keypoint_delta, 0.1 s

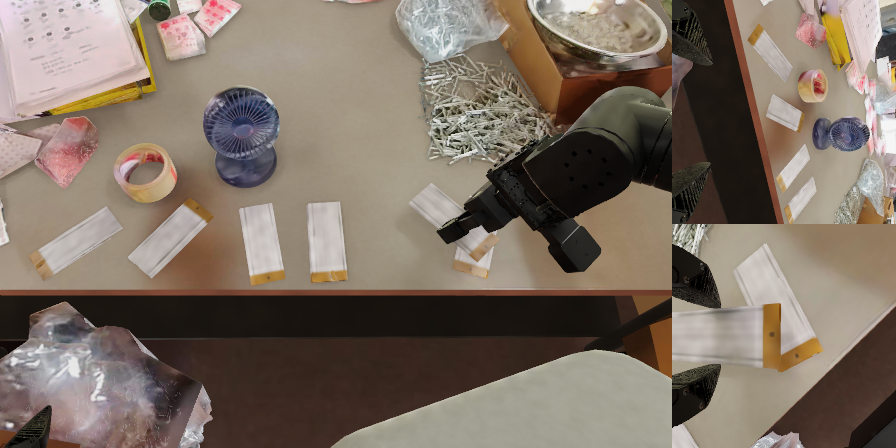R 199 754 390, -22 94 25, -73 1 -69, 57. L -387 652 102, 25 58 77, 95 0 -31, 92. Camera 815, 0 89 45, 100 0 0

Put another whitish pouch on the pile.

R463500494494500489510499519
